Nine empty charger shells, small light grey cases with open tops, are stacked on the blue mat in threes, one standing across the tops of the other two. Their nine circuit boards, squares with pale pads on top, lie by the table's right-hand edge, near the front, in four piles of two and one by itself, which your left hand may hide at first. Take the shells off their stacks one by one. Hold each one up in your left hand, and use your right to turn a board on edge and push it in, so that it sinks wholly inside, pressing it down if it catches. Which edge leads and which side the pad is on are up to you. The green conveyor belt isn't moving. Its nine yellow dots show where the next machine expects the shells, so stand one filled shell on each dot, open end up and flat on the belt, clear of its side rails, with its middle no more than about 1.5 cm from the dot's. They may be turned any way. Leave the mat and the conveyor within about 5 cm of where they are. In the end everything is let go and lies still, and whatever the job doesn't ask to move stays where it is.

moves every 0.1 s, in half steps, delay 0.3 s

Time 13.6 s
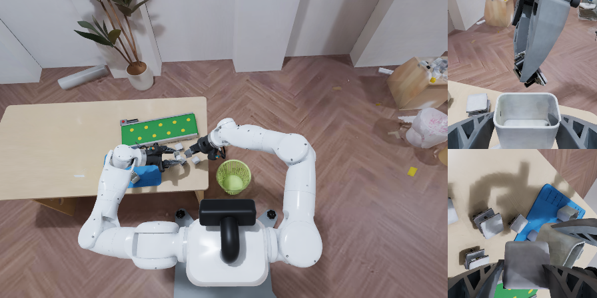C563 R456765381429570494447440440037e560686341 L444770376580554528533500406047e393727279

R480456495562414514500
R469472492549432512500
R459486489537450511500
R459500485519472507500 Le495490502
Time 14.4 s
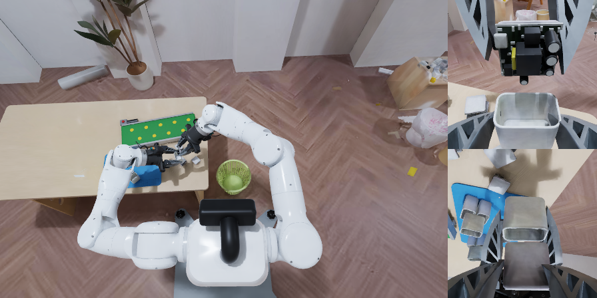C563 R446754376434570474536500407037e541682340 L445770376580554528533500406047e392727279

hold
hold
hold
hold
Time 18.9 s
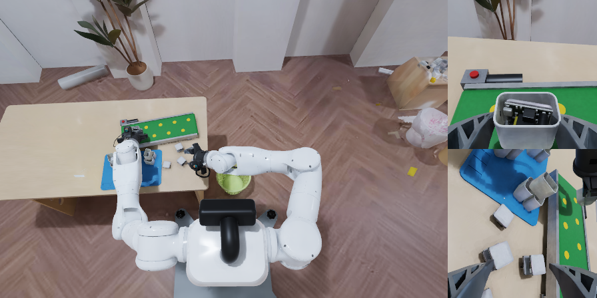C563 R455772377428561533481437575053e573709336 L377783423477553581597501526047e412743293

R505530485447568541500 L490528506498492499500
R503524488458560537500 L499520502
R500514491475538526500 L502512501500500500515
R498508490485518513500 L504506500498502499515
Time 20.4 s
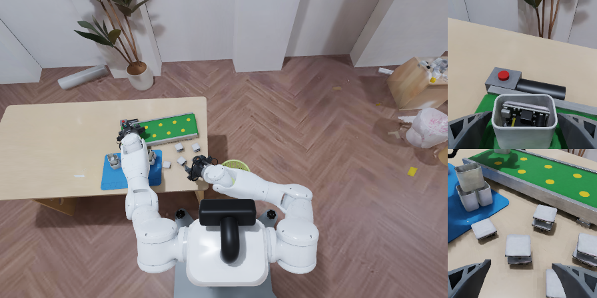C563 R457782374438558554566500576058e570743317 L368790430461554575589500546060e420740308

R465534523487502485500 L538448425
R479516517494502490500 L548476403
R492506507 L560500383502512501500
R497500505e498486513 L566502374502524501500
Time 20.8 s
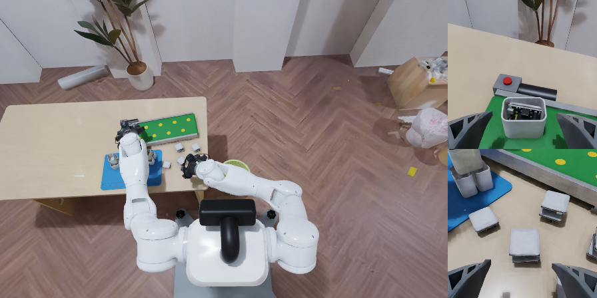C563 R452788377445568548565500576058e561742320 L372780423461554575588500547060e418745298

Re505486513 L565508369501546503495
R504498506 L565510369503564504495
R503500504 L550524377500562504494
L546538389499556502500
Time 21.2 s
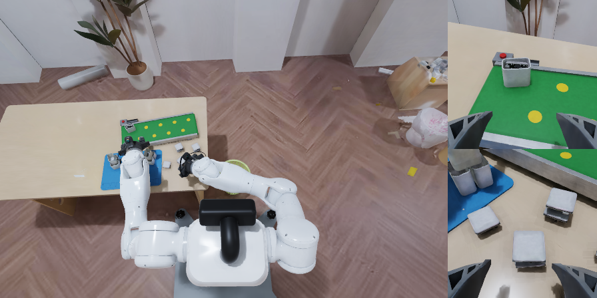C563 R449789378446571546566500576058e557741322 L385777401472552581594499534059e416751272

L526528426499536502500
L507518457496516503500
Re505490509 L501504485
Re505490509 L498500495
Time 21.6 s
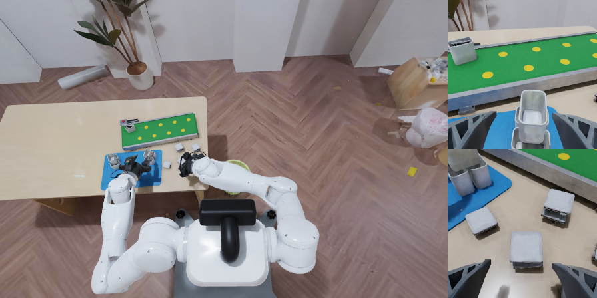C563 R450789378447571547566500575058e557740323 L397780380508549587600499492053e405739247

hold
hold
hold
hold
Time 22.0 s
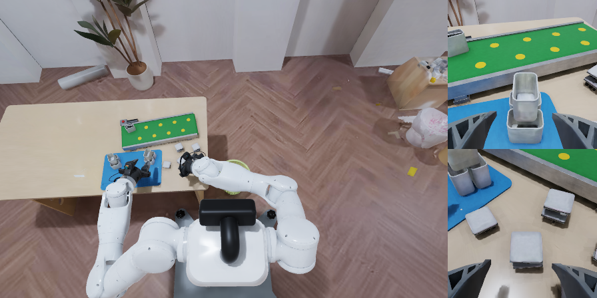C563 R449789378447571547566499575058e557739324 L398782376511550586599500487053e404736244

R499506502 L500504504
R496508505 L500506509
R486522511 L503520530
R477532516 L504532546
R475540519 L506536554
R474540521 L505536555
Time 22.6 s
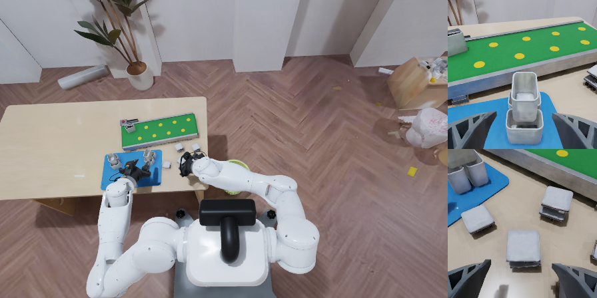C563 R449791379447571547566500575058e556739324 L398783378511550586599500487053e404737246

R482528514500500500494 L503522539503500499494
R490514506500500500494 L502512523501500498494
R493502501502500501487 L500506509500500500487
R494498499502500501487 L500502504500500500487
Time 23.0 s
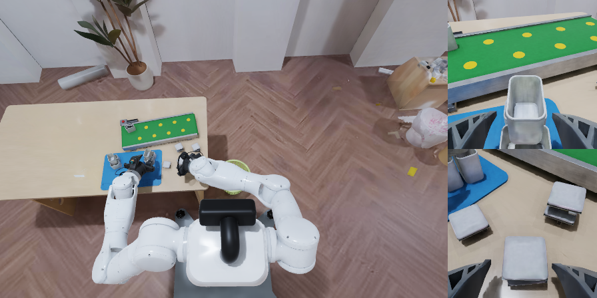C563 R445799383447571547566500575057e550738324 L399790387511550586599500487052e404741255

R496498498500500500487 L499502502500498500487
R496500498500498500487 L500502500500498500487
R496500498500498500487 L502500501500500500487
R498500499500500500487 L500500500500500500487
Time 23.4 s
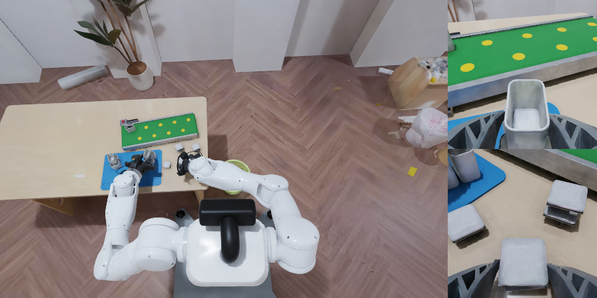C563 R444800384447571547566499575041e549738324 L399791389511550586599500487036e404741257

R498500499500500500494 L500502500500500500494
R499500497500500500494 L500500500500500500494
R499500497499500502494 L500500500500500500494
R501482498501494498504 L500488500500500500504
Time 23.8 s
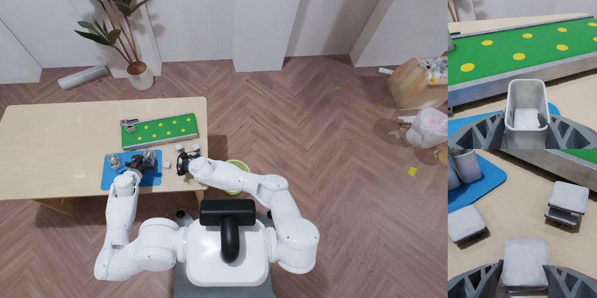C563 R444800384447571547566499575036e549738324 L400791389511550586599500487030e404742257

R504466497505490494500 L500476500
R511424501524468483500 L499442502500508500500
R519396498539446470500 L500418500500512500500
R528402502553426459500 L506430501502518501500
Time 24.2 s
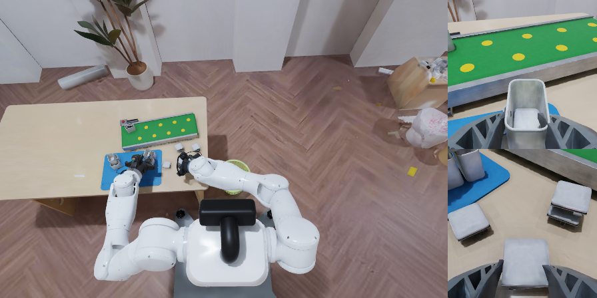C563 R444798383447571546564498577036e550736326 L400790389511550586599500487030e404741257

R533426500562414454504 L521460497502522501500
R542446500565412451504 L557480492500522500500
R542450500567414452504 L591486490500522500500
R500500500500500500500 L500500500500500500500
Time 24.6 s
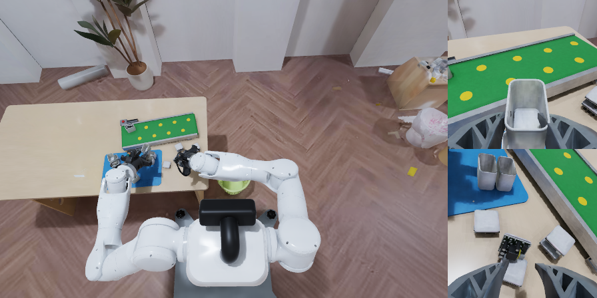C563 R447781381443570543522463590029e557721335 L401777389521550584597500476030e400736257

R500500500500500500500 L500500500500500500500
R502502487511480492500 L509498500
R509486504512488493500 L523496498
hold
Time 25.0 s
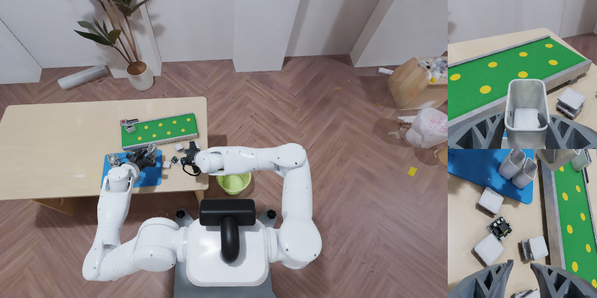C563 R451776381442570541485441579023e561703341 L408775388527550582595500469030e398735257

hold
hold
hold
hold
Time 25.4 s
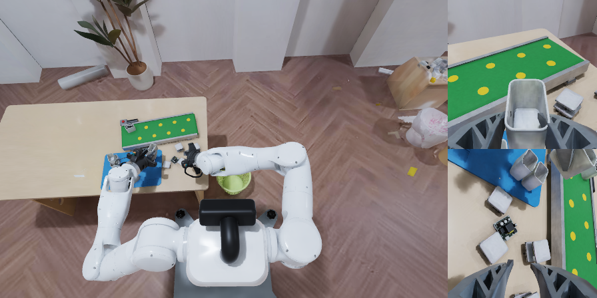C563 R452775381441570541477438575023e561701341 L410775388528550582595500467030e398735257

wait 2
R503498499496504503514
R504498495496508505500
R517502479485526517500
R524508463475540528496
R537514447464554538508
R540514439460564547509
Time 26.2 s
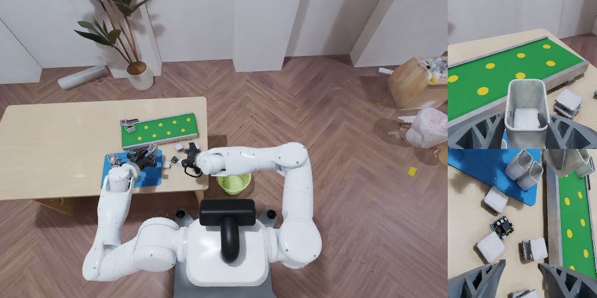C563 R453774381441569543484438577035e563704340 L410775388528549582595500467030e398735257

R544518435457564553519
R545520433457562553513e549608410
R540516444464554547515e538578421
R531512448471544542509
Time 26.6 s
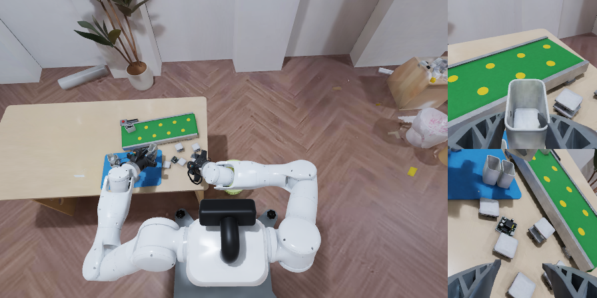C563 R460775372441562553534460585045e574723330 L410775388528550582595500467030e398735257

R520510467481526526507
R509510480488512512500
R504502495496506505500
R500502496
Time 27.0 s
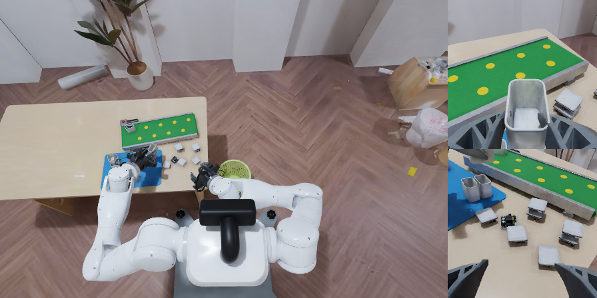C563 R467777362443556560570494571063e581739316 L410775388528550582595500467030e398735257

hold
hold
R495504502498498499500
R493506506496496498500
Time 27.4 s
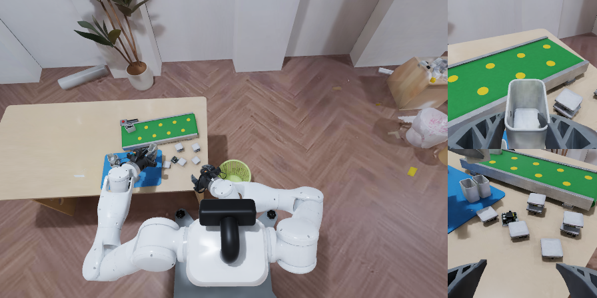C563 R468777361443556561573498569064e582741314 L410775388528550582595500467030e398735257

R475514528491490491500
R460520547486486487500
R443522568486482482500
R435530575483480479500
R442544574485482480495
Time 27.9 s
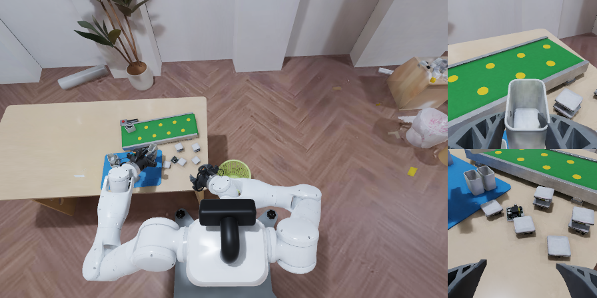C563 R465780363442561554568500573064e578739317 L410775388528550582595500467030e398735257

R451558565489484481495
R473548543493490486500
R486524524497496492500e466472521
R496510509e488482512
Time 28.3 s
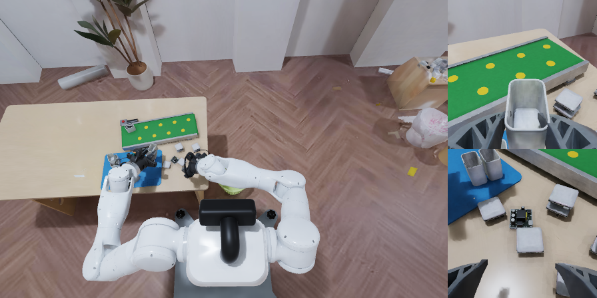C563 R453788376445574538557500582062e563733328 L410775388528550582595500467030e398735257

R498502504
hold
hold
hold
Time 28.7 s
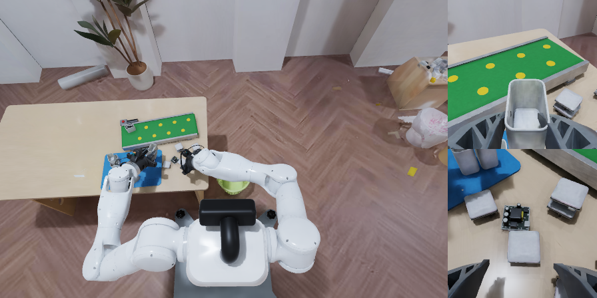C563 R450793380447578535554499584060e555729332 L410775388528550582595500467030e398735257

hold
R497504501500502500500
R497506501500504500500
R488522506500506500500
R480536508500506500500
R477546511
R477550511
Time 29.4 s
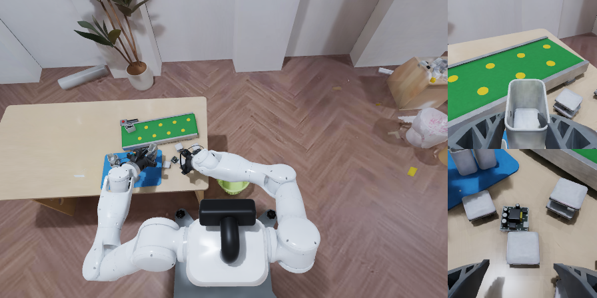C563 R449794381448577536556499583060e554729331 L410775388528550582595500467030e398735257

R486536511500502500494
R494522504498500499494
R497508501498500499487
R500502500500500500487
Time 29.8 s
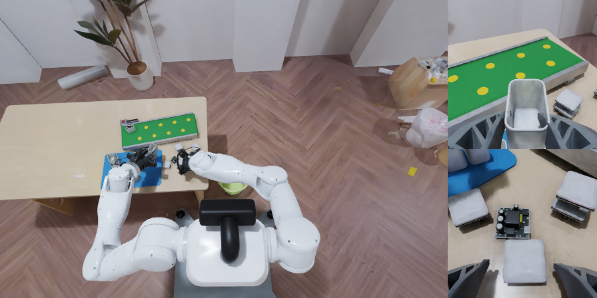C563 R445802384449577537557499582059e547730330 L410775388528550582595500467030e398735257

R500500500500500500487
R500500500500500500487
R500500500500500500487
R500500500500500500487
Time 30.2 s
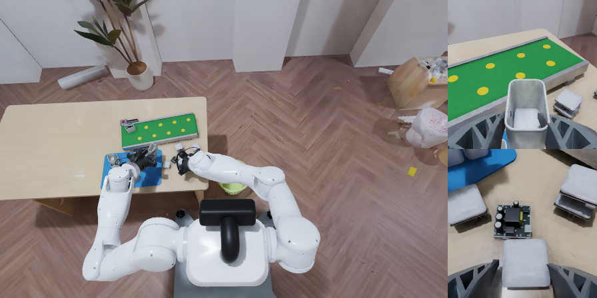C563 R444804384449578537557499582043e545731330 L410775388528550582595500467030e398735257

R500500500500500500494
R502484501504496497494 L500498500
R504468500506492496494 L500496500500502500500
R517426501523468489504 L502496501500508500500
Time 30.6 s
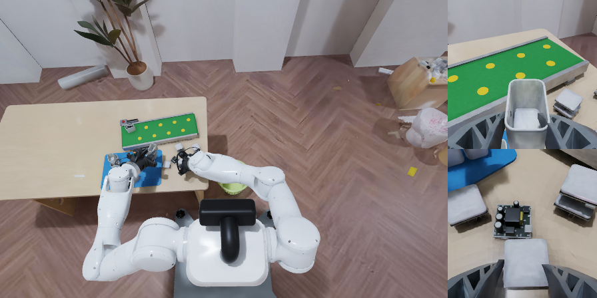C563 R444804384449578537557499582037e546730330 L410775388528550582595500467030e398735257

R530396501539448479500 L499498502500514500500
R542400505554430470500 L510498502500518500500
R548424501563418466500 L522498504500520500500
R559442502567416461500 L563494508502520501500
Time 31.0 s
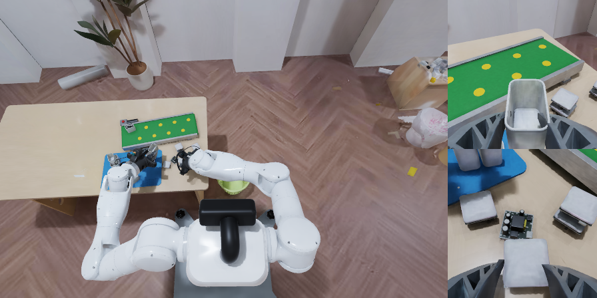C563 R446794383448577537543487589037e550724333 L411775388532550581593500463030e397734257

R559446502567418461500 L591490513501520503500
R557446501568418459500 L623488512500520500500
R557446501568420459500 L631484514503520499500
R557446501571422458500 L640484513503516499500
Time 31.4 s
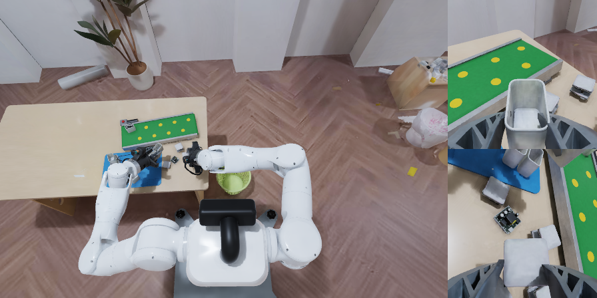C563 R455778383443572539482443580037e561700341 L420774389543550575587500451030e396733261

R557448501571424458500 L636484516502508501500
R557448501571424458500 L626482514
R557448501573426457500 L614482512
R553448501573428457500 L574488508
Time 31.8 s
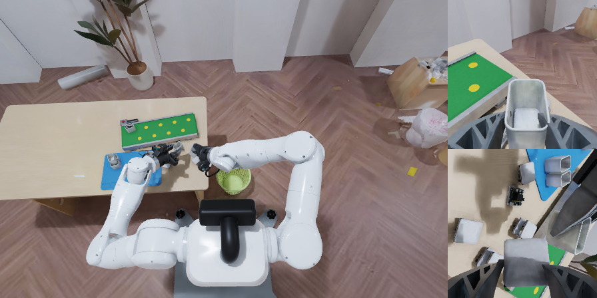C563 R465767383440568541432429518037e564676339 L446773391550550570581500442030e399737268

R547450503572428457500 L542490505
R525460517562442463500 L514496504
R505470527552454469500 L505496503
R473488534531472482500
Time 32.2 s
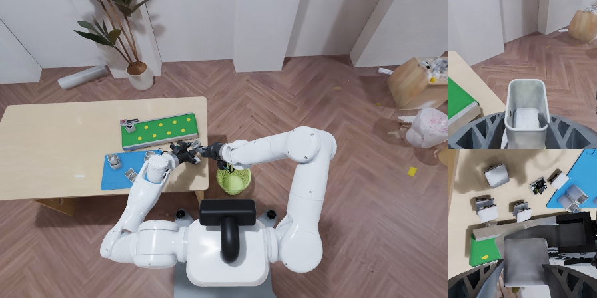C563 R475756383436564542426463444037e562657332 L464771392552550570580500440030e405744273

R455502543514488493500
R448510535505494498500
R453514529e458526513
R467508518
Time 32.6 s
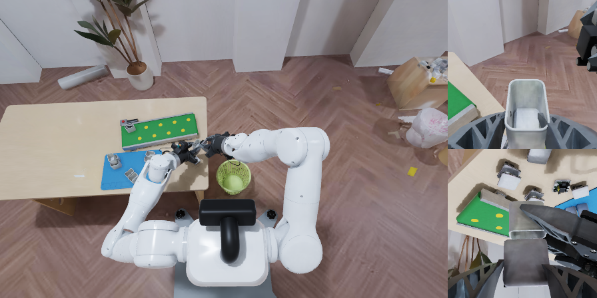C563 R474752389435562544441496419037e553650329 L466771393552550570580500440030e406744273

R482506509
R494504504
hold
hold
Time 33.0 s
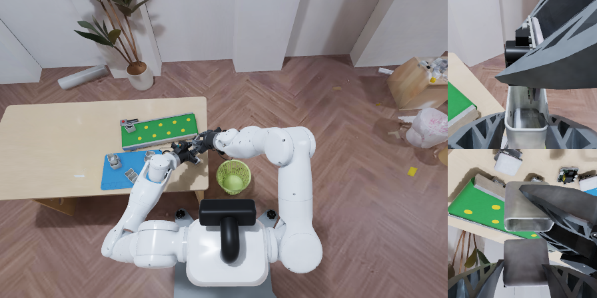C563 R466753394435562544443498418037e546654331 L466770393552549570580500440030e406744273

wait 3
R502498496497504501500
R506496492499508502500
R505500494500506500500
R504502497
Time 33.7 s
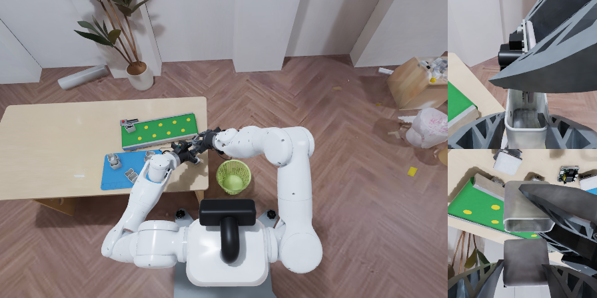C563 R465754394435562544443498418037e546654331 L466770393552549570580500440030e406744273

R503514499
R502526501
R502532501
R502530501
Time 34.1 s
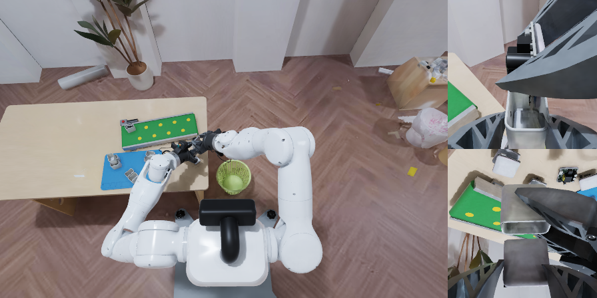C563 R466754393436562545440497420037e546654331 L466770393552550570580500440030e406744273

R502522501
R502512501
R503502504
hold
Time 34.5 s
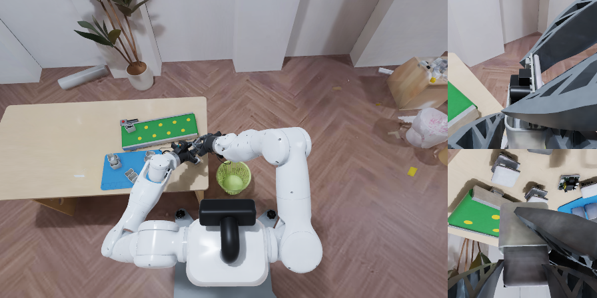C563 R466760393436562545440497420037e544657333 L466770393552550570580500440030e406744273

hold
hold
R501500503502502501514
R501502503502502501513
R502502496500500500508
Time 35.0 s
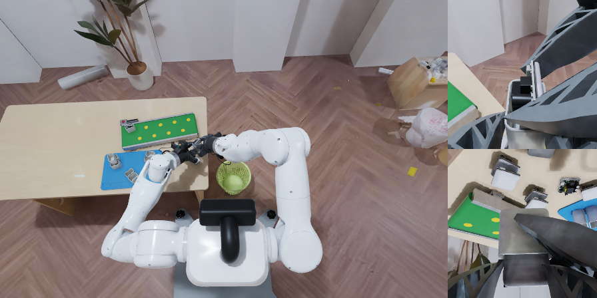C563 R466761393436563545440497420037e544658333 L466770393552550570580500440030e406744273

R502500496
R512478488495504502500
R523458480491508505500
R509472480474528518500 L490502506500498500500
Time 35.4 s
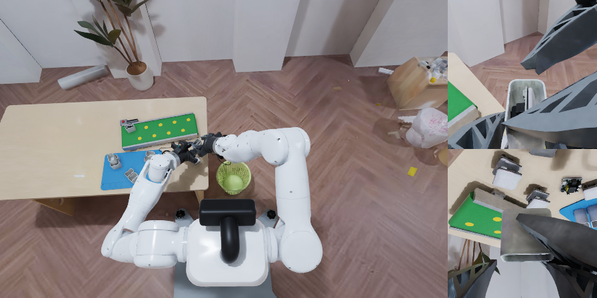C563 R466761393436562546440497420049e545658333 L466770393552550570580500440030e406744273

R493498483457544530500 L479504512500496500500
R476520480440558542500 L446510530501486498500
R471530482431568547500 L419514545501480498500
R467532480428570550500 L396520557498474499500
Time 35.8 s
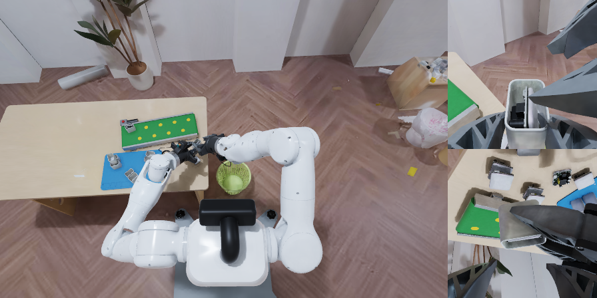C563 R469756390438563546430481431049e551656332 L464771394551550570581500441030e406744274

R468528483428572550500 L386520563500472500500
R470530484428574548500 L382518566501470498500
R469530485431574547500 L380520565501470498500
R468530483430574549500 L382520566501470498500
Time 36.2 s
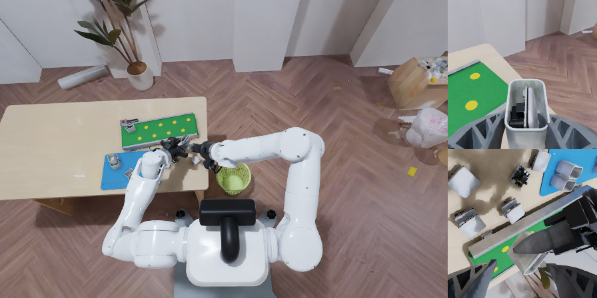C563 R464762387439565545424435491049e560669338 L447774403540550577589500453030e406744276

R468530483430574549500 L382522566500470500500
R470532484429574546500e505616494 L383520564500470500500
R470532484429576546500 L383520564501472498500
R470532484431578547500 L388524564501472498500
